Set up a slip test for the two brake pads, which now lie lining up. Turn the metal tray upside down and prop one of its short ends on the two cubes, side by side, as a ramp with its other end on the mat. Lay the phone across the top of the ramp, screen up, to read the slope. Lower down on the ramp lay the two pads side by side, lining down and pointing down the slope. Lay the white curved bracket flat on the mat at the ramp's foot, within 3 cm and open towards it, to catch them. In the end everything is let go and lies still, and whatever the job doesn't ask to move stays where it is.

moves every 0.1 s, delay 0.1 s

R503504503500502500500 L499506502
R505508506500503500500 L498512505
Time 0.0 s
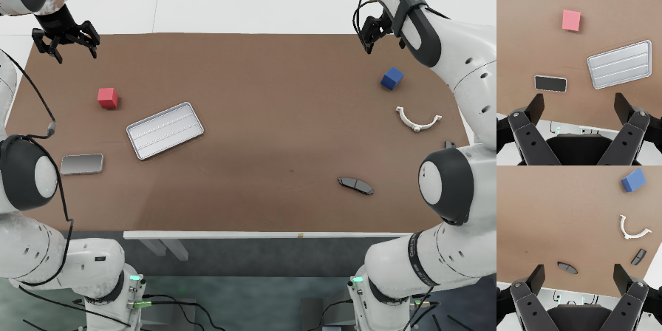C565 R587688422502600493598499519088e597636311 L383696420501600493598500520088e394637307

R513521514501509500500 L494528512501502500500
R519532523501514500500 L491543518502503500500
R529548533502520500500 L486562525502505500500
R536558540502524500500 L483574528503506500500
R541565544502527500500 L481581531503507500500
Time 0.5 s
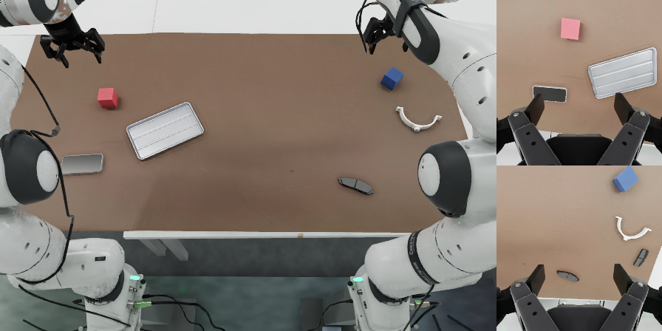C565 R595699430502600495600498502088e599637316 L381712427501600495598500517088e393638312

R542567546502529500500 L481583531503507500500
R541567547502530501500 L482583530503507500500
R540566547503530501500 L482582530503507500500
R539565548503530502500 L485574526502506500500
R539563549503530502500 L488566522502505500500
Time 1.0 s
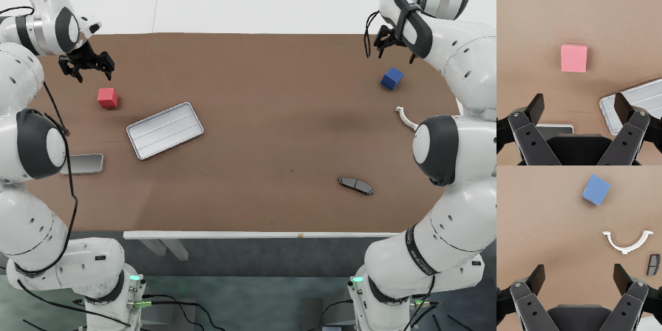C565 R610723444503600496595496469088e601643328 L375741437500600498599500510088e391643323

R538562550503529502500 L492547515501504500500
R537563551503528502500 L495532509501503500500
R531559546503524502500 L496515505
R525555540503520502500 L497503503
R515541530502514502500 L497498502
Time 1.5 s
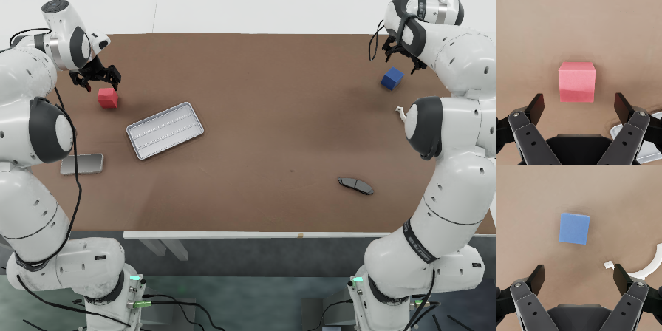C565 R624748458502600498579497439088e604653344 L373758441500600498600500507088e390648332

R508528522502509502500 L497497501
R503512515502505502500 L497497501
R500502511503503502500 L497497501
R500496509502503503500 L498497501
R499495508502503503500 L499497500
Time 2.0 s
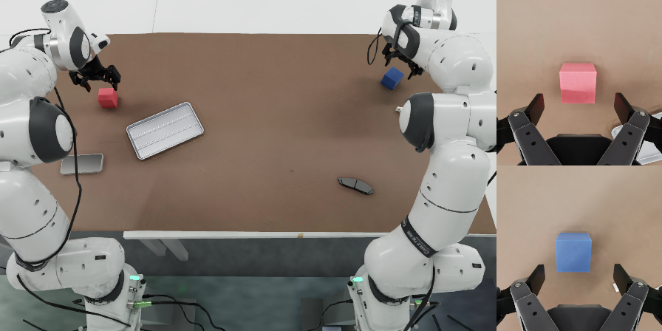C565 R628759463502600498574497433088e605660351 L373758442500600499600500507088e390648332

R499496507502502503500 L500498500
R499498505501502502500 L500498500
R500499504 L501498499
R499500503
R498501503
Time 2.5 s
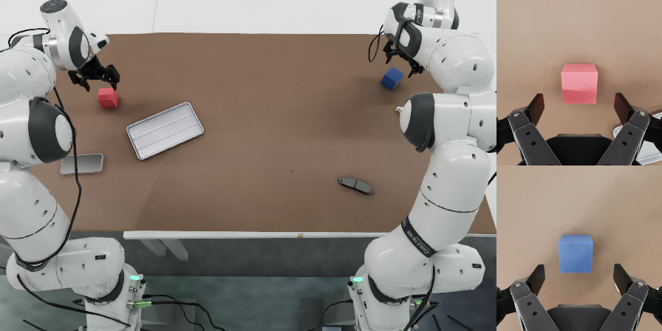C565 R628757465501600499573499432088e606660351 L372758442500600500600500506088e390648332

R498501502
hold
hold
hold
hold
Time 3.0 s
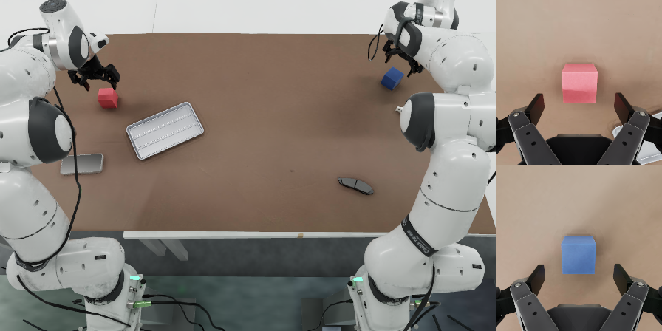C565 R627758465500600500573499431088e606661352 L372757442500600500600500506088e390648332

hold
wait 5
R500505499 L500505500
R500511499 L500510500
R500523500 L500523500
R499535500 L500533502501499500500
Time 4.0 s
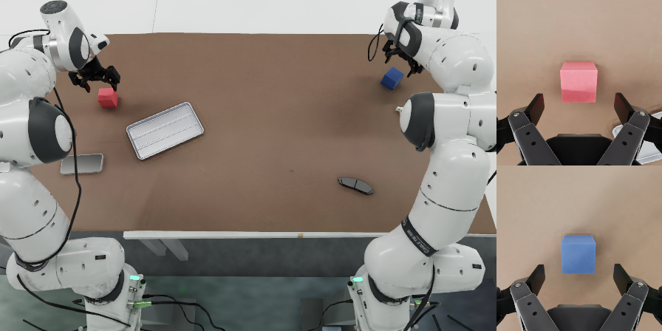C565 R627759465500600499573499431088e606661352 L373759441500600499600500506088e390648332

R500535501 L500535504
R500532501 L500534506
R500520501 L499524508
R499509500 L499515509
R499502500502500501460 L499508509501500500460
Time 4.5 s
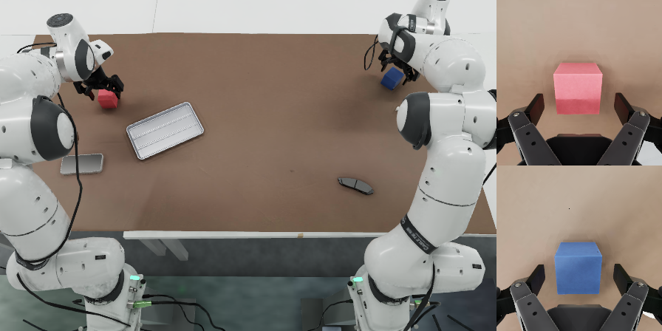C565 R627769465501600497573498431088e606665355 L373768439500600499600500507088e389649334

R499500500503500501460 L499505509501500500460
R499500500503500500460 L499505509501500500460
R499500499502500500460 L499505508501500500460
R499500497501500500460 L499505507500500500460
R498499496501500500460 L499504506500500500460
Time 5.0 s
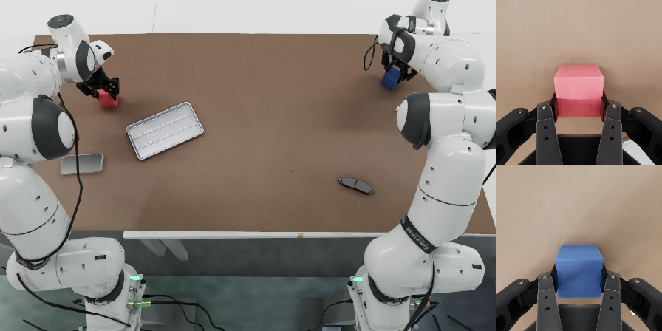C565 R628770466500600499573499431049e607665355 L373768440500600500600500507049e389649335

R498493496501500500460 L499504504500500500460
R498486496500500500460 L500504502500500500460
R491478492500498500490 L500504500
R484471487500496500490 L500504500
R465471474499491500490 L500504500
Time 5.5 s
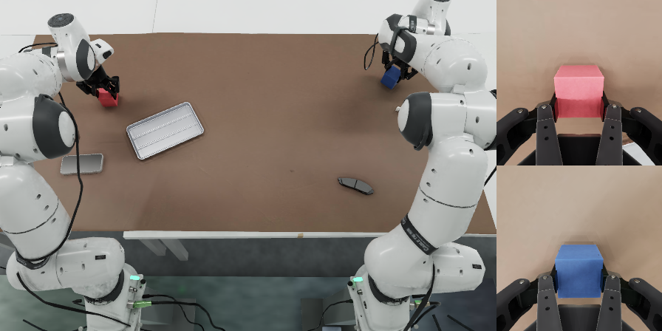C565 R627767466500600501573501431049e606663353 L373768442500600501600500507049e389650335

R450474461498487500490 L500504500
R436480450498483499490 L500504500
R431486444499480498490 L500504500
R430491441499479497490 L500504500
R433494439500478496490 L500504500
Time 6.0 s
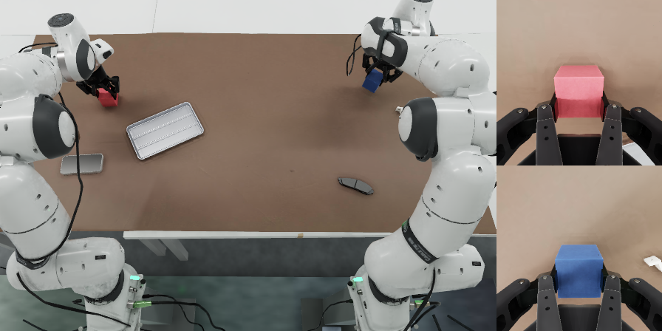C565 R604760454497600500582503443049e600652343 L373768442500600501600500507049e389650335

R435494441500478496490 L500504499
R437494443501478496490 L500504499
R438494445501478496490 L500504499
R439494447501478496490 L500504499
R439494448501478497490 L500504499
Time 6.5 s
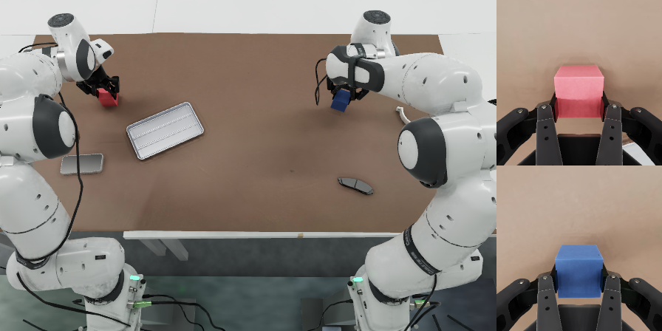C565 R571760431497600498595502468049e594642327 L373768442500600501600500507049e389650335

R439493450502478497490 L500504499
R439493452502479497490 L500504499
R438494453502479497490 L500504499
R440497456502479497490 L500504499
R443501459502480497490 L500504499
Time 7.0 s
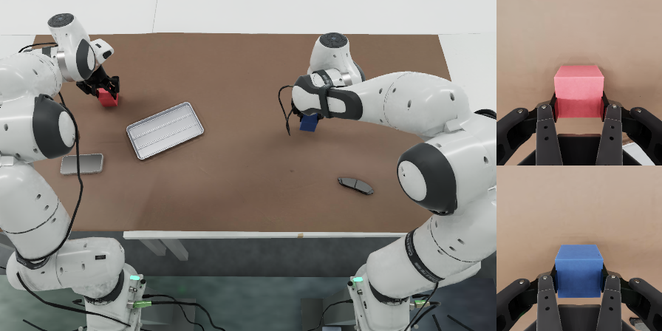C565 R542760410498600498600502493049e589639318 L373768442500600501600500507049e389650335

R456508470503484497490 L500504499
R469513479503488497490 L500504499
R486515492502493497490 L500504499
R497515501502496498490 L500504499
R502515508502498498490 L500497499
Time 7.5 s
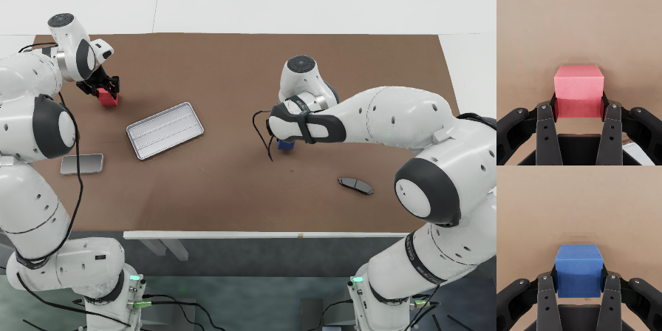C565 R529765399498600498600502507049e586638315 L373768442500600501600500507049e389650335

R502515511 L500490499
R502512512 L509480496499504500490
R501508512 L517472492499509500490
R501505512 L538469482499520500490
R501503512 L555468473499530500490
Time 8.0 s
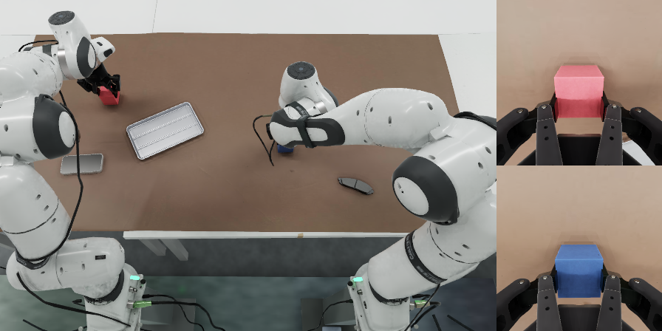C565 R529768398498600499600502508049e586638316 L375766443501600501600499501049e390649335

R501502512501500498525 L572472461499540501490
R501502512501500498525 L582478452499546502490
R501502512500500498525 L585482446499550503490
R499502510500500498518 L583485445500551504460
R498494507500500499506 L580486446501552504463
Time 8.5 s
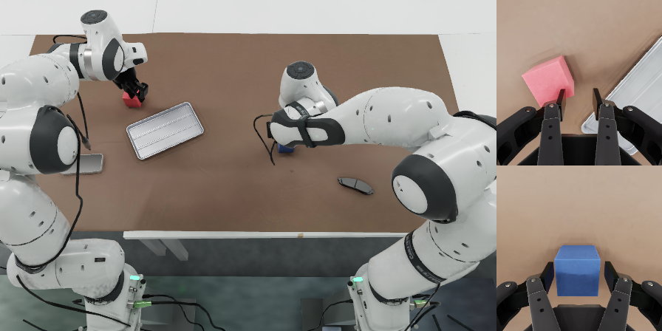C565 R530768401500600501600500509074e586639317 L410761433504600499583496445022e396645327

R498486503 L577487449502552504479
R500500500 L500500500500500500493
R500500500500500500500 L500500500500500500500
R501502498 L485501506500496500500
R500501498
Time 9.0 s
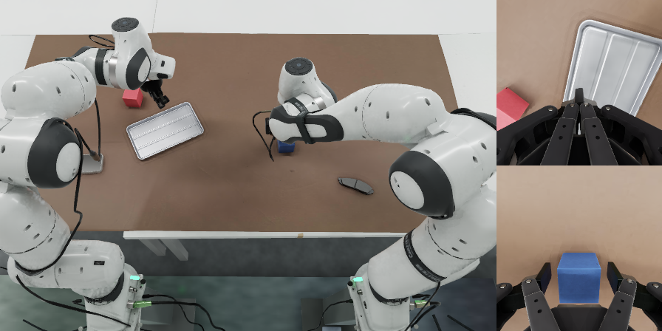C565 R529768403500600501600500508074e585639319 L424760428505600498566496425000e399642323

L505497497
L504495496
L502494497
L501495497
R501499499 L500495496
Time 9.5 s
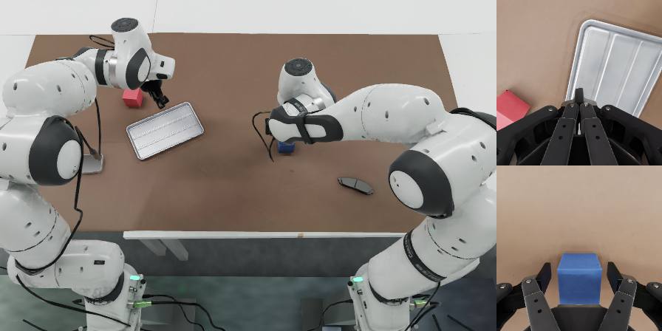C565 R529768403500600501600500509074e585640319 L424761428505600498565495424000e399643324

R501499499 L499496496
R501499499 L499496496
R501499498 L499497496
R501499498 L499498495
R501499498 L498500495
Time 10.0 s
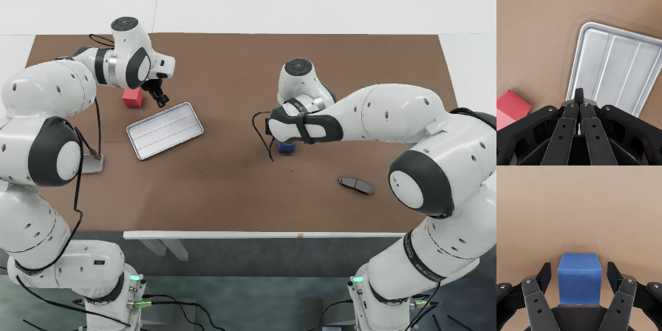C565 R529768403500600501600500509074e585640319 L424760428505600499565496424000e399643323

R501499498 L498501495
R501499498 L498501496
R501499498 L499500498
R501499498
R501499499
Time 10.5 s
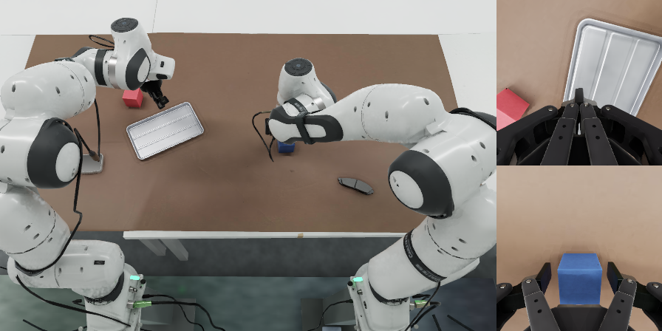C565 R529768403500600501600500509074e585640319 L424760427505600498565496424000e399642322

R501499499
R501498499
R501491499 L500494501
R501484499 L500487501
R504469500500493500500 L490477501500498500500
R508457499499487500500 L480469502500497500500
R516448500499471499482 L457466503500493500540
R522444502498458500482 L438466503500490500540
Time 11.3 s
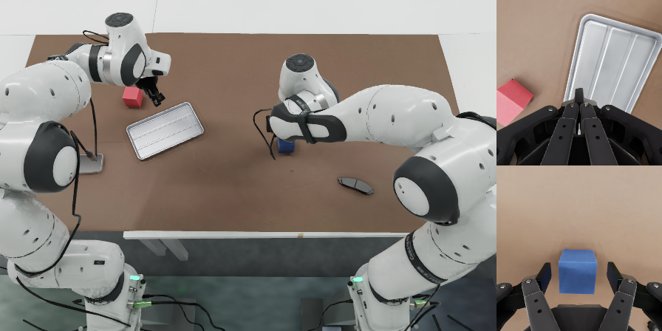C565 R530761403500600502599499516073e587638315 L421754426504600498567496426001e399641319

R526446504498449500483 L422472503500487499540
R528450505497444501500 L414476503500485499540
R528453505497442501500 L421482503500486499540
R527454505496441501500 L431486504500488499540
R525454504496441501500 L452491505500492499537
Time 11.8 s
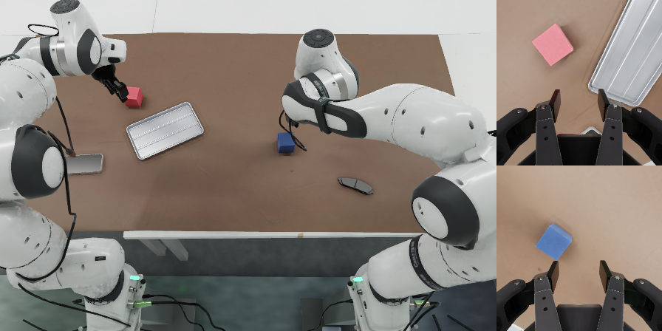C565 R542741405501600503562497579056e592635304 L388743426505600499580496440063e394639313

R524453504496441501500 L468494506500494500525
R524453504496440501500 L485497506500497500513
R525453504497440501500 L494499506
R526453505497440501500 L498500506
R526453505497440501500 L498500506
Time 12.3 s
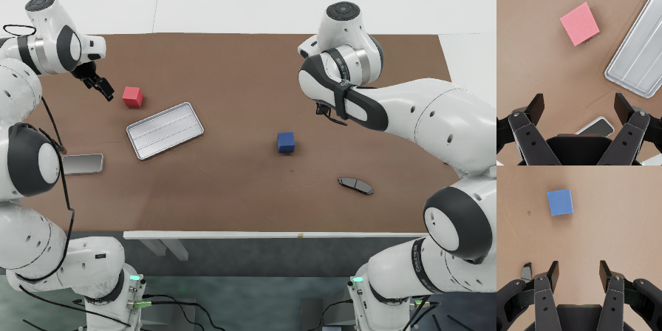C565 R553724408501600503490498599056e596634298 L380742426505600500582496443088e393639312

R526454504497440501500 L498500506
R525455504497441500500 L499500505
R521460504497447500500 L499502505
R517464503497453500500 L499503504
R511473502497465500500 L500504504
